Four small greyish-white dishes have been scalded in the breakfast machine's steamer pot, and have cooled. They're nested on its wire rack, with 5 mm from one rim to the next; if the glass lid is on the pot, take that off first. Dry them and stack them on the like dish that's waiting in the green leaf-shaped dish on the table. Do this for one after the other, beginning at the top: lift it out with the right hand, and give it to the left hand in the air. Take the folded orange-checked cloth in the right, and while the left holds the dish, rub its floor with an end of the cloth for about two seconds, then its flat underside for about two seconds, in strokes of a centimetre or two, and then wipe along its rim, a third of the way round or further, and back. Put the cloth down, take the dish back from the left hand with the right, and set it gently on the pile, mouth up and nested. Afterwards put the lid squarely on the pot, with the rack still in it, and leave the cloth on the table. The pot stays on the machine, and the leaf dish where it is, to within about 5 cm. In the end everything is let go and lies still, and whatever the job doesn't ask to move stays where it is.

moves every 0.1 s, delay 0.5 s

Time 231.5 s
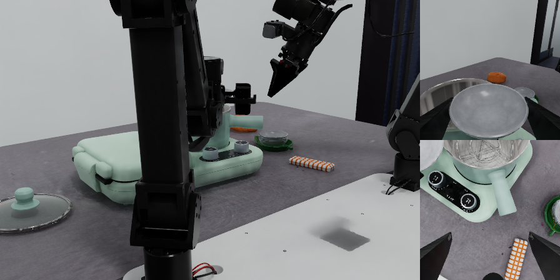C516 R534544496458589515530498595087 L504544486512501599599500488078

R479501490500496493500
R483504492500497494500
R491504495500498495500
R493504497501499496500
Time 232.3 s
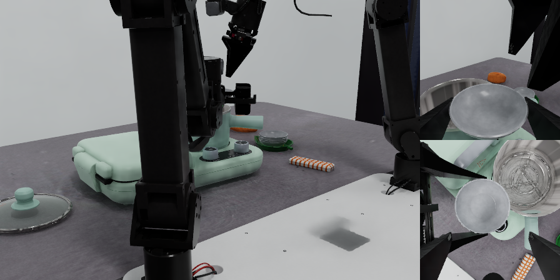C516 R511534486473596505512499599087 L504544486512501599599500488078

R496506499500500497500
R497509500
R497509500
R498506500
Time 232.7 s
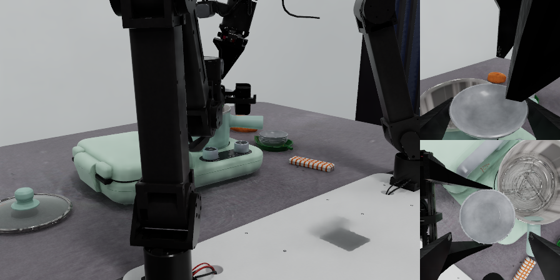C516 R507534485475597505510498599087 L504544486512501599599500488078

R500505500
R501504499
R501503499
R501503500
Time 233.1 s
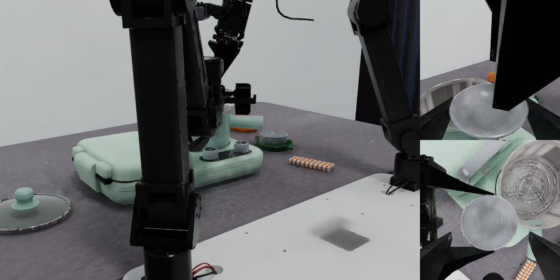C516 R505536484476597505510498599087 L504544486512501599599500488078

R501503500
R501503499
R502502499
R501501500
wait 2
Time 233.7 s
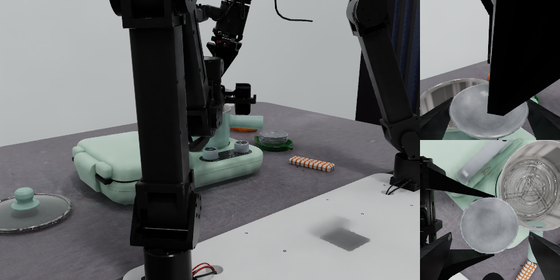C516 R504537484476597505510498599087 L504544486512501599599500488078

R499505501
R498509501
R498507501
R497504500
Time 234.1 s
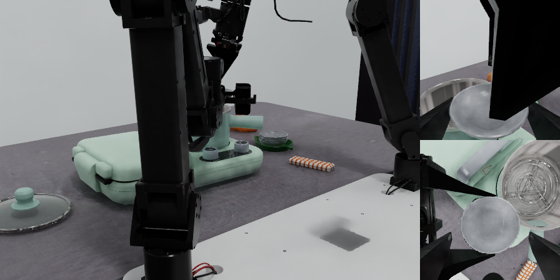C516 R505537484477597505510498599087 L504544486512501599599500488078

R498504500
R498505501
R497505501
R497505501
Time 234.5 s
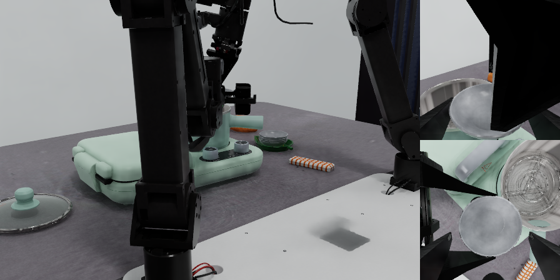C516 R505540484479598505510497599087 L504544486512501599599500488078

R498503501
R498502501
hold
hold
